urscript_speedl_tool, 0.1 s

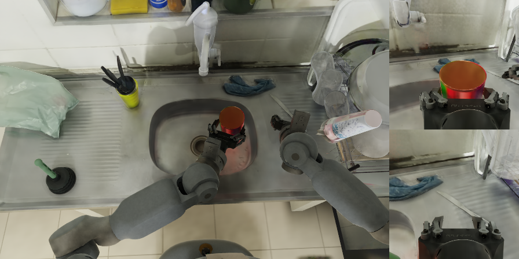R 324 902 452, 19 71 68, 97 -1 -26, 60. L 128 871 419, 39 44 81, 92 -11 -38, 82. Camera 955, 0 91 41, 100 0 0

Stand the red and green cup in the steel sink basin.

speedl(in_tool([-0.001, 0.009, 0.022, -0.07, -0.04, -0.10]), a=5) # right
rq_move(108) # right
speedl(in_tool([-0.010, 0.014, 0.020, -0.02, 0.00, 0.10]), a=5) # left
rq_move(75) # left
